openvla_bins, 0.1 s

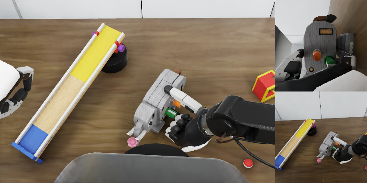R 81 25 899, -64 -59 49, 10 57 81, 75, tips -5 91 187, -5 184 182, -14 122 115, -33 124 111, -52 127 109. L -222 1 727, 30 10 95, 43 -90 -3, 0, tips 8 139 168, 7 154 171, 17 123 114, 36 124 110, 55 127 108. Camera 864, -6 -52 -85

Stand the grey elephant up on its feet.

128 127 128 128 128 128 140 128 128 128 128 128 128 128 128 128 128 128 128 128 128 128 128 128 128 128 128 128 0 128 128 128 128 128 128 128 128 128 128 128 128 128 128 128
